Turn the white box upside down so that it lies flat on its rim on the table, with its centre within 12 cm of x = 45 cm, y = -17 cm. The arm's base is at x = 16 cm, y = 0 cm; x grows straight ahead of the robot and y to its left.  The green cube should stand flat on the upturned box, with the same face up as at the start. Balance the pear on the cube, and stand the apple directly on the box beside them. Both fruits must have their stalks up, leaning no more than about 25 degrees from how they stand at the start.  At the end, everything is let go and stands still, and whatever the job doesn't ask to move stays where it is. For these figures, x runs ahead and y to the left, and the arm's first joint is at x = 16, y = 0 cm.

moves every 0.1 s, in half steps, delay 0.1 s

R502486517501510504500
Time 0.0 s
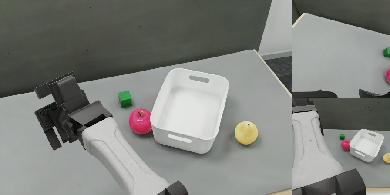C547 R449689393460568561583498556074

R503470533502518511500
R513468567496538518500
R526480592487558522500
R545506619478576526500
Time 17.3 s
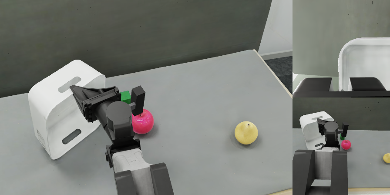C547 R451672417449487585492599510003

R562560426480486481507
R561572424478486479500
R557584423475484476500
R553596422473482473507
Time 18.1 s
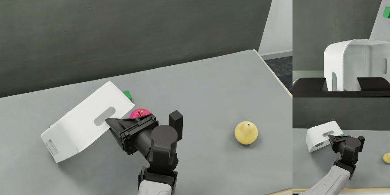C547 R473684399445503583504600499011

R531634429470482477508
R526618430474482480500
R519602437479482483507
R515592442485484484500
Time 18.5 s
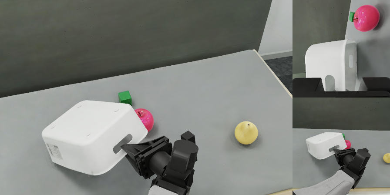C547 R484706391446526580516597480017

R512580449491484484500
R515566460498486481500
R516552473503488478509
R517548481505490479500
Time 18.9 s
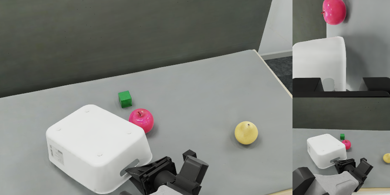C547 R486722383443538573521592468018

R515542487507492479500
R520536494509494477500
R527524500511496478514
R532518503511498478509
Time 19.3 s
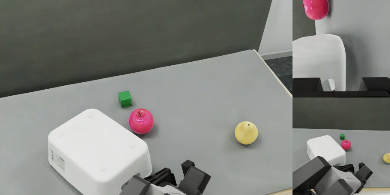C547 R486731378442545568525589463021

R541508499513498478500
R548498499515496479494
R500500500500500500506
R500500500500500500500
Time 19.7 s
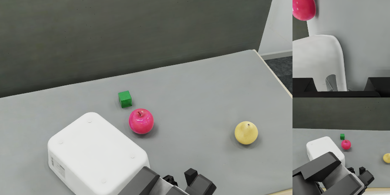C547 R488736374444549566525587457029

R502496509
R517494514510502492500
R517492516510502490500
R517492516511502488500
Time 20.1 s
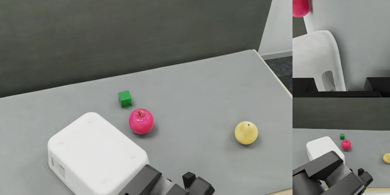C547 R486736373441549564522586454027

R517492516511500488500
R519494517511500488500
R517494516511500488500
R517492516511502488500
R517494516511502488500
R515494516509500490500
R511496513508500494500
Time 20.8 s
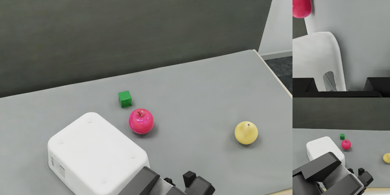C547 R487736373442549565523586455027

R508496510505500495500
R508496510505500497500
R506496508
R505496505
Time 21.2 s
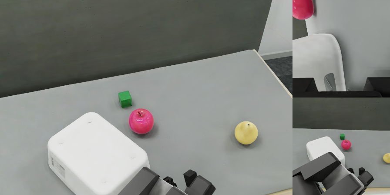C547 R488736374444549566525587457027

hold
hold
hold
hold
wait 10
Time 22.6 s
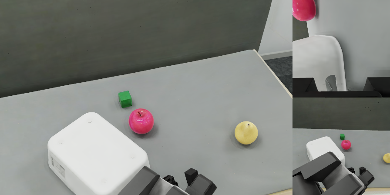C547 R488736375444549567526587458027

R504494499502500500500
R512490501502500498500
R523476497503498497500
R531466491505498495500
R531436482506496493500
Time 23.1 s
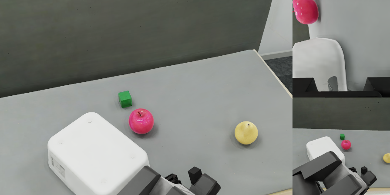C547 R492734376446549568528587459027

R523410470504494493500
R511372472502488490500
R504346474498484491500
R501358494488476489535
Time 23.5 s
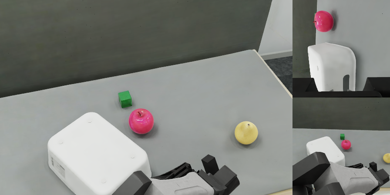C547 R500718376450550571536586464027

R506382510476470486535
R518430545474462471523
R530466577473456457500
R535496615480454442500
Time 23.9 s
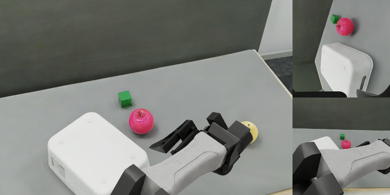C547 R505697384446557562552580471063

R539508642489456432500
R524518665498458426500
R510524679507460424500
R486534686513466427500
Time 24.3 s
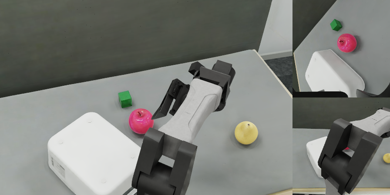C547 R509695406450572548577562485063

R472542693520468429500
R452560684525474434500
R440572675530478439500
R430588654529482447500
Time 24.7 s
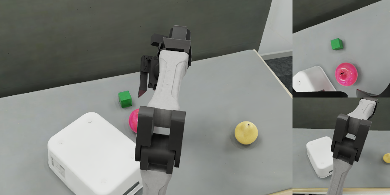C547 R501701436465582545593535510063

R426594645532486452500
R437590621529490462500
R448582603528494469500
R475556574521500478500
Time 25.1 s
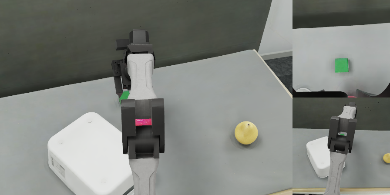C547 R483719455476584549596512527063

R492538554518502486500
R504520538513504489500
R506514528510504492500
R504516519506504493500
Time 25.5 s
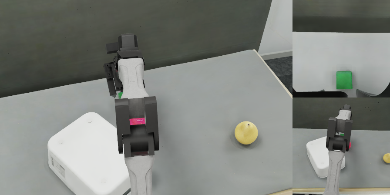C547 R480724461480582553596505529063

R503518515503502495500
R502518511503502495500
R502516511
R502516511
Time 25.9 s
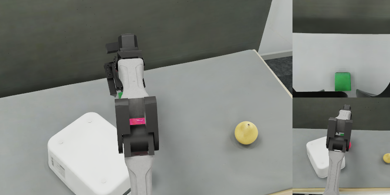C547 R481724463481581555596503528063

R503518507
R502518500
R501516496
R499512494
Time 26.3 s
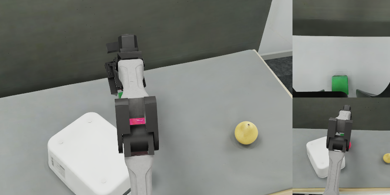C547 R482725464483581557596501527063

R497506497
hold
hold
hold
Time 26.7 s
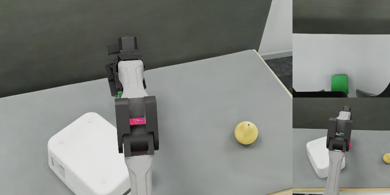C547 R482727464484581556596501527063

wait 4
R498508502
R497518503
R496534509500498500500
R493548511
R493550511
R493546511500496502500
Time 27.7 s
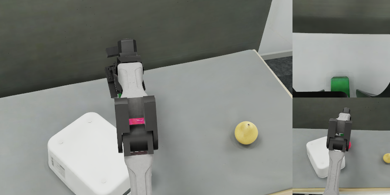C547 R481731465483581556596501528063

R495528511
R497514512
R498504508
R499500506
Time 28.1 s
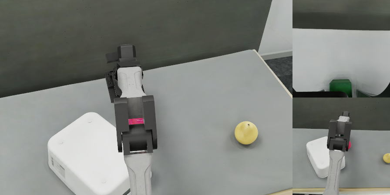C547 R481737466483582555596501528063

hold
hold
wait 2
R500502500500500500495
R500504498500500500495
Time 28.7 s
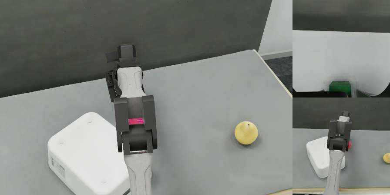C547 R481736467483581556596500529061

R500502498500500500490
R500500498500500502490
R500496502500500500495
R500494502500500500490
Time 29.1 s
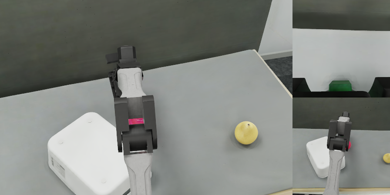C547 R481738466483581556596500529044

R500494502500500500490
R500494502500500500490
R502494502500500500490
R500494502500500500495
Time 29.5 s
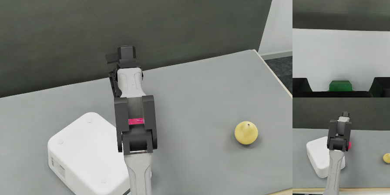C547 R480737466483581556596500529036

R500494502500500500490
R500496500500500500495
R500496498500500500495
R499474504502500500495
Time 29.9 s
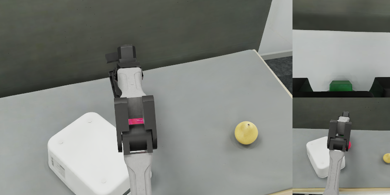C547 R480737467483581556596500529036

R500452510506500501505
R495402503512500501500
R492366492516498502500
R485364447508496502500
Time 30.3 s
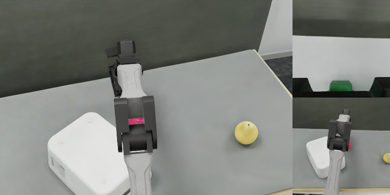C547 R480732468483580558596500529036

R478350417506494501500
R468338390508490502500
R462348368508488502500
R464378352504488501500
